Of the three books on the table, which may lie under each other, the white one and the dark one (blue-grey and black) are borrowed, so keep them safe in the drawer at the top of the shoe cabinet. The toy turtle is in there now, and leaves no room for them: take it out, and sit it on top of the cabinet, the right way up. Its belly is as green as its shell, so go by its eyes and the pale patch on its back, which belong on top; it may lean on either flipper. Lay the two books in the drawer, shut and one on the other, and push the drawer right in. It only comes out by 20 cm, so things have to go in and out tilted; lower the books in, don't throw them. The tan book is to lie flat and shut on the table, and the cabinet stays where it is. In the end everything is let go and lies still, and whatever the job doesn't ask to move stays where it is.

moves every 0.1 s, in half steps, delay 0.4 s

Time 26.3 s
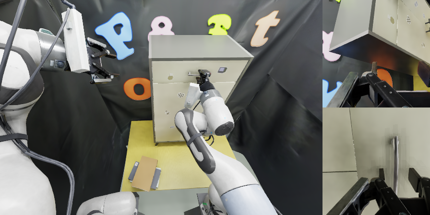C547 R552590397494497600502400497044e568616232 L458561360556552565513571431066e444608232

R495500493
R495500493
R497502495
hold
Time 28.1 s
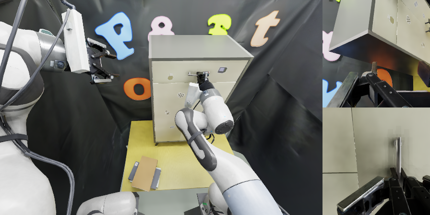C547 R551591399493497600501400497009e570615233 L458561359556552565514571431066e444608231

R509500374
R510500368
R511500366
R510500372
R510500372
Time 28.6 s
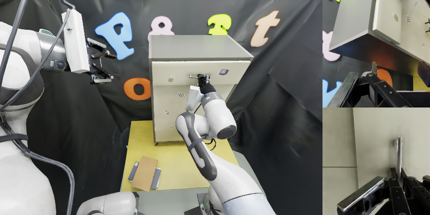C547 R552591392493498600499400498009e568620226 L458562359556552565514571431066e444608231

R509498376
R510498382
R508498408503500505491
R508498420503500505491
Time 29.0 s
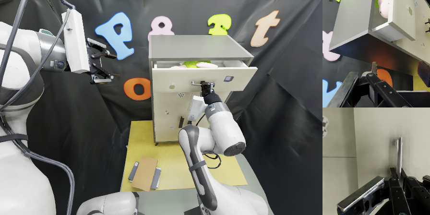C547 R553592376493499600498400498009e565633211 L458562359556552565514571431066e444608231

R506496432503502505491
R507496438
R507496444
R506496448
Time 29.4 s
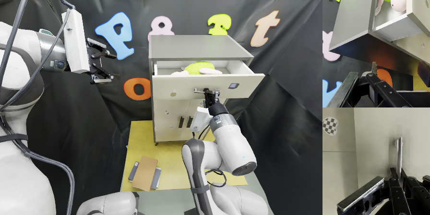C547 R553592363493498600498400498009e562648202 L458562359556552565514571431066e444608231

R505496454e503552480
R507496457e507546481
R506496458
R506496458
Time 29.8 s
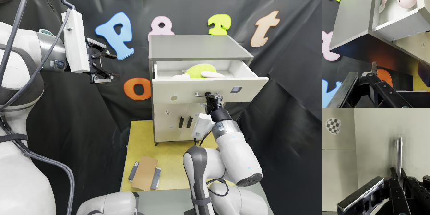C547 R554592357493498600498400498009e562656198 L458562359556552565514571431066e444608231

R505496456
R506496462
R505496466
R504496472
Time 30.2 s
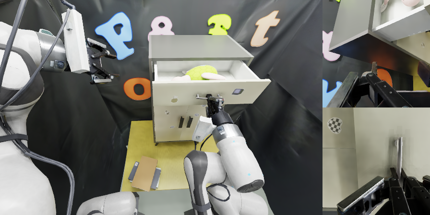C547 R554592353494498600498400498009e561660197 L458562359556552565514571431066e444608231

R504496476e518518489
R503496478e518516489
R503496478
R503496480
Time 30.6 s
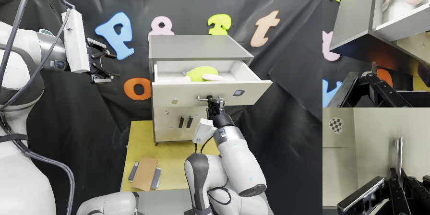C547 R554592351494498600498400498009e561663196 L458561359556552565514571431066e444608231

R505496483
R504496488
R503496494
R503496496
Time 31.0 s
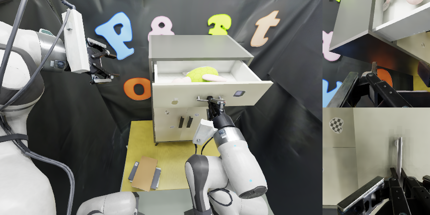C547 R554592350494498600499400498009e563664195 L458561359556552565514571431066e444608231

R503496496
R503496496
R503496496
R503496496
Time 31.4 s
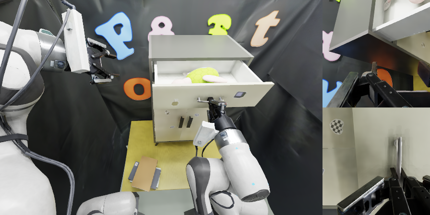C547 R554592349494498600500400498009e564665194 L458561360556552565514571431066e444608231

R503496496
R503496496
R503496496
R503496496
R503496496 L521500505490498498500
R503496496 L545502509481498495500
R503496496 L571502515471494491500
R503496496 L586500519461494490500
R503496496 L580496522461494490500
R503496496 L577494526459492492500
R503496496 L575496528459492492500
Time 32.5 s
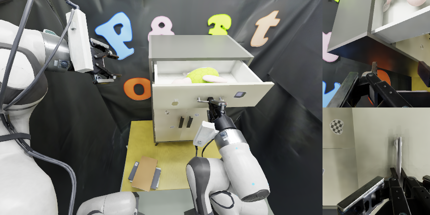C547 R554592349494498600500400498009e564665194 L462562360556553563515569429066e445608232

R503496496 L569496525460492494500
R503496496 L571500525458490494500
R503496496 L573502523457490493500
R503496496 L567504523460490494500
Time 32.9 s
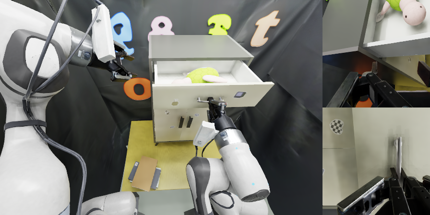C547 R554592349494498600500400498009e564665194 L476563361559559555520555419066e446606238

R503496496 L569508525460492494500
R503496496 L571514523458492494500
R503496496 L566516520460492494500
R503496496 L566520520462492494500
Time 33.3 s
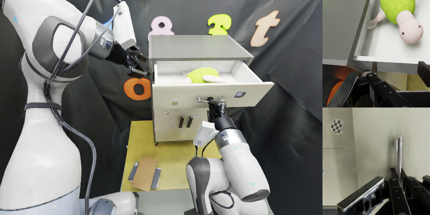C547 R554592349494498600500400498009e564665194 L489565364562565545525538411066e446604248

R503496496 L560520519464492496500
R503496496 L552520514468494497500
R503496496 L543516511472494498500
R503496496 L527510508480496499500
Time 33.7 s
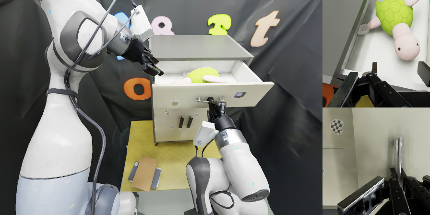C547 R554592349494498600500400498009e564665194 L501568367564568535530519407066e446603258

R503496496 L519510507482496501500
R503496496 L516508504484496502500
R503496496 L516508502486496502500
R503496496 L516508502486496502500
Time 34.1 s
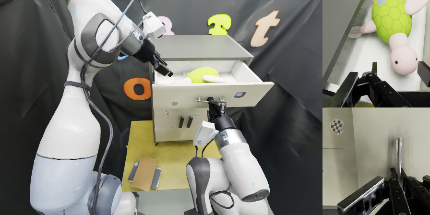C547 R554592349494498600500400498009e564665194 L510571369566570526532505405066e446603265

R503496496 L514508504486496502500
R503496496 L514508504488496502500
R503496496 L513506506488496502500
R503496496 L510504504490496502500
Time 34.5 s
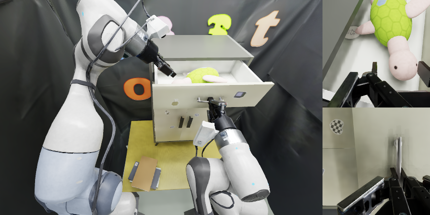C547 R554592349494498600500400498009e564665194 L514573370568570523533499406066e446603267

R503496496 L505500505491496503500
R503496496 L501498504493498503500
R503496496 L499496504495498503500
R503496496 L500496502495498503500
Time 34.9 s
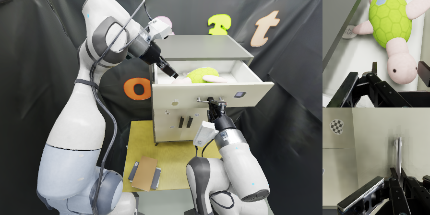C547 R554592349494498600500400498009e564665194 L515575370568570521534495406066e446604268

R503496496 L500496502495498503500
R503496496 L500494502
R503496496 L498492502
R503496496 L496492499
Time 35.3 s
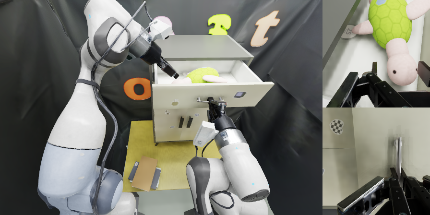C547 R554592349494498600500400498009e564665194 L516575370568571520534494406066e446604269

R503496496 L496492497
R503496496 L496496497
R503496496 L499498496
R503496496
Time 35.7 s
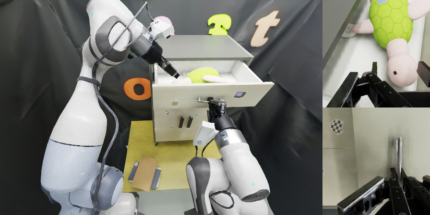C547 R554592349494498600500400498009e564665194 L516575371567572519535492407066e446604271

R503496496
R503496496
R503496496
R503496496 L514518500497500504500
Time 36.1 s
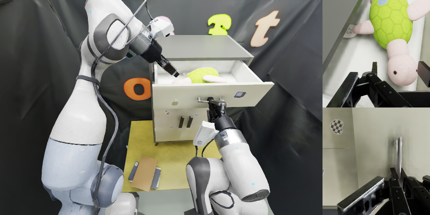C547 R554592349494498600500400498009e564665194 L516574371567572519535492407066e445604273

R503496496 L528532502495502507500
R503496496 L546548505491504509500
R503496496 L557556509491506509500
R503496496 L551550512491506505500
R503496496 L545544513493504503500
R503496496 L536536516
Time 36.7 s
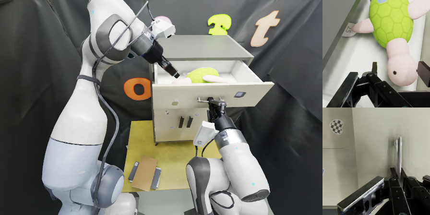C547 R554592349494498600500400498009e564665194 L517576371565574518535492407066e446604273

R503496496 L532530515
R503496496 L526524512
R503496496 L522522512
R503496496 L519522509
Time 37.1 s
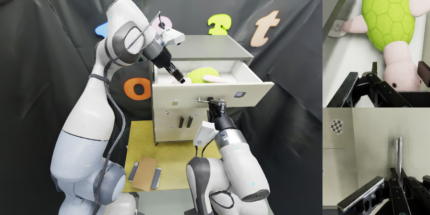C547 R554592349494498600500400498009e564665194 L524583371563577512532489406066e447605276

R503496496 L519520509
R503496496 L517522507
R503496496 L517522507
R503496496 L515520506
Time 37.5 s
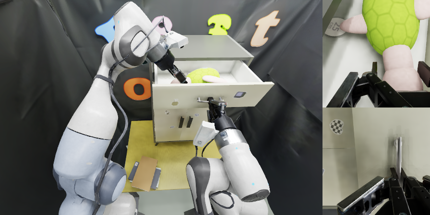C547 R554592349494498600500400498009e564665194 L527586372563577511532488406066e447605276

R503496496 L512516504
R503496496 L506512501
R503496496 L504508501
R503496496 L502506500
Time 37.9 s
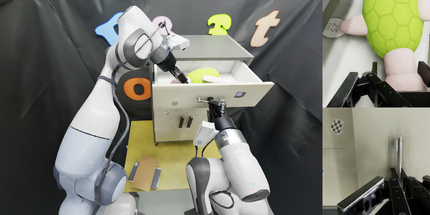C547 R554592349494498600500400498009e564665194 L529588373563577511532487406066e448605276

R503496496 L502504500
R503496496 L502506502
R503496496 L500506500
R503496496 L498506500
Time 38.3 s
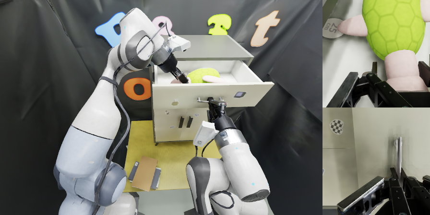C547 R554592349494498600500400498009e564665194 L530589373563577510532487406066e448605276

R503496496 L496504499
R503496496 L496502501
R503496496 L495500503
R503496496 L497498504
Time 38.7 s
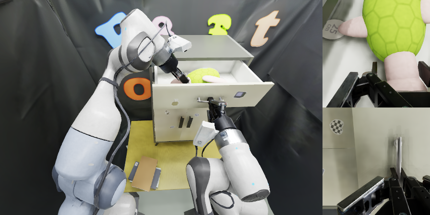C547 R554592349494498600500400498009e564665194 L531590373563577512533488406066e448605274

R503496496
R503496496
R503496496
R503496496
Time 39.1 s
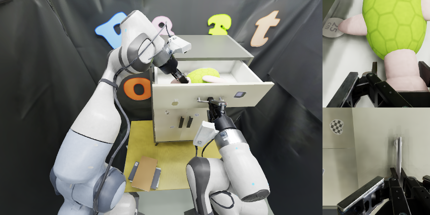C547 R554592349494498600500400498009e564665194 L530590373562577514533489406066e448604273

R503496496 L502498500498502500460
R503496496 L502496500498502500460
R503496496 L502496500498502500460
R503496496 L502496500498502500460
R503496496 L502496500498502500460
